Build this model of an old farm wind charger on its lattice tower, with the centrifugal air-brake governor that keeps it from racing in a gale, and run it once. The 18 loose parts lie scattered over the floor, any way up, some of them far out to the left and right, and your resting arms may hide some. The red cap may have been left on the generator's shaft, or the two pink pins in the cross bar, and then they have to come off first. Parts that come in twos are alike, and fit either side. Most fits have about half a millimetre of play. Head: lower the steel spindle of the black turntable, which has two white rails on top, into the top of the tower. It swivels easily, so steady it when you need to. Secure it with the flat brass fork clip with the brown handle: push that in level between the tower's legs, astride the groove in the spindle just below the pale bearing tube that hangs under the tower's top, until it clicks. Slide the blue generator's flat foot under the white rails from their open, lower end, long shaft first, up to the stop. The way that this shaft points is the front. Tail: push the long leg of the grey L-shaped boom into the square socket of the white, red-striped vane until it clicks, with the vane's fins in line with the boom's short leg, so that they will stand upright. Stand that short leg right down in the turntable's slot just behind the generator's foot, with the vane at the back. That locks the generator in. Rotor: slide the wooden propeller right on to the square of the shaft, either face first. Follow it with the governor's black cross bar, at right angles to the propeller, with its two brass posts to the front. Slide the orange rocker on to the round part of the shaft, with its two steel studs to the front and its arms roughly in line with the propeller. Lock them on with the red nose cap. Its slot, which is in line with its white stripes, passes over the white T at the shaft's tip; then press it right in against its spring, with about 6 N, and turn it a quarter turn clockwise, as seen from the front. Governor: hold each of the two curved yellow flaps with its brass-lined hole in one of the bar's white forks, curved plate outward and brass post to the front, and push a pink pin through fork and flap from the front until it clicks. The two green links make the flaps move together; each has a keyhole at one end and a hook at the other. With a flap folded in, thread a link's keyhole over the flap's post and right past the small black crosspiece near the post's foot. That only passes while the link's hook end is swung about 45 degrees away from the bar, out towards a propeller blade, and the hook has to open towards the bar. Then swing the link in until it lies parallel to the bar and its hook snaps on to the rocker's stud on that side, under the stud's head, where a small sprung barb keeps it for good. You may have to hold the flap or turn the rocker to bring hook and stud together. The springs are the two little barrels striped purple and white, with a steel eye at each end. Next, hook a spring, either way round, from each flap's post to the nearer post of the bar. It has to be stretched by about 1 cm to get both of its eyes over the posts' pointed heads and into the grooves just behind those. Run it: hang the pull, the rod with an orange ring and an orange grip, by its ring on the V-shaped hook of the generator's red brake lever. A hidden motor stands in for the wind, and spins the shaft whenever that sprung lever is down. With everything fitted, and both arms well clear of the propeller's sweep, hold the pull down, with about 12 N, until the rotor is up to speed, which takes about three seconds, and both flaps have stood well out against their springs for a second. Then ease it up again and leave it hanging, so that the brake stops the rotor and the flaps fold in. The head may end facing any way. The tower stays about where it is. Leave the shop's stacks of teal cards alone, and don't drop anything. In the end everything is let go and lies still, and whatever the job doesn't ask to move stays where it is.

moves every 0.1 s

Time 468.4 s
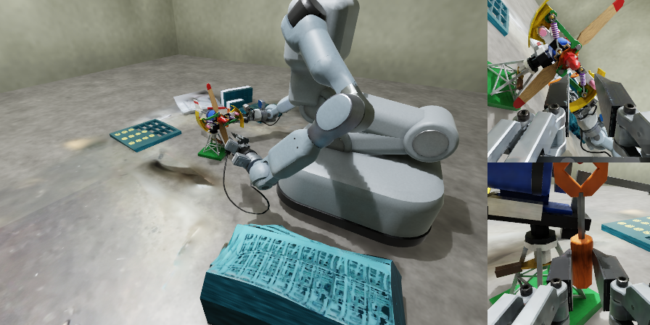C533 R478650600407507463462497593018e611593594 L488622500459493591547413514021e569559402

R506499499
R505497500
R505497500e507501495
R505497500e507501494
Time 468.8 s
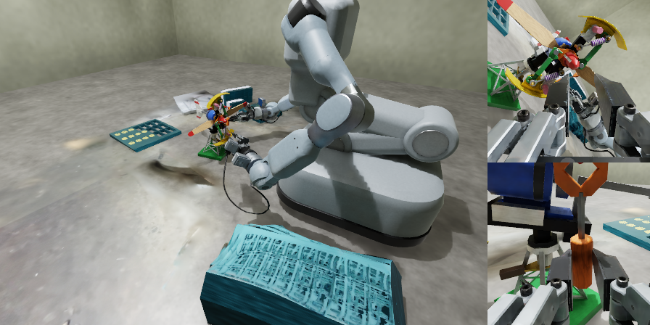C533 R479647600408508462462498592018e614592594 L488622500459493591547413514021e569559402

R505496500499500498490
R503498500
R502499501
hold
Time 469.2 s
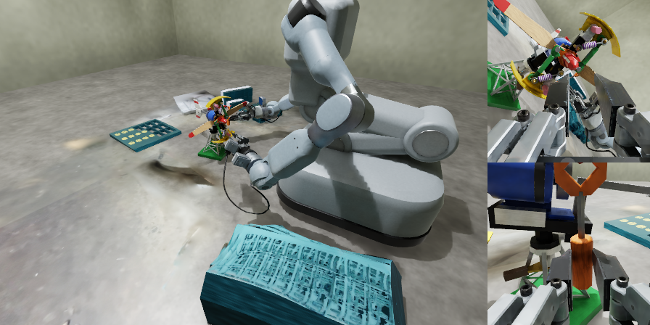C533 R480647600408509462462500592018e615592593 L488622500459493591547413514021e569559402

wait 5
R500499501
R500498501
R500498501
R499498501
R499498500
R499498500
R499498500
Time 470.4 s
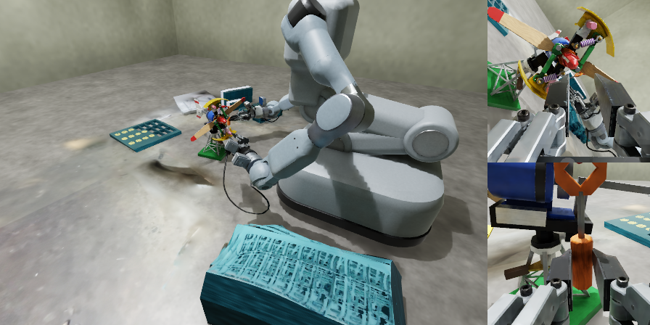C533 R480647600408510462461500592018e616592593 L488622500459493591547413514021e569559402

hold
hold
R500499500500500500518
R500499500500500500518
R500499500500500501515
